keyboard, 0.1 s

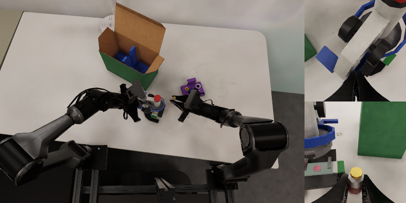R 99 782 293, -81 36 45, 48 -1 87, 15. L -50 751 265, 50 83 23, 39 1 -92, 0. Camera 878, 0 94 34, 100 0 0

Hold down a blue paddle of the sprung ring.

R> d9 w11 e4 x15
